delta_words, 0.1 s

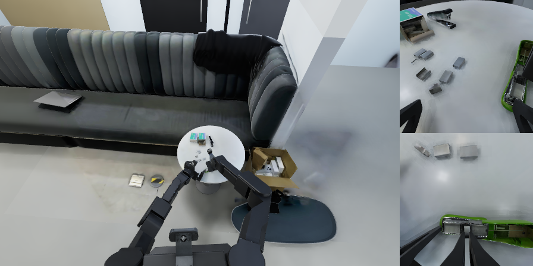R 72 1192 647, -24 94 23, 91 14 39, 4. L -9 1209 664, 56 41 72, 78 5 -63, 99. Camera 1229, 0 78 62, 100 0 0

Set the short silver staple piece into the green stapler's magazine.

R left 2 down 2 tipaway 0 close 4 L right 0 tipaway 0
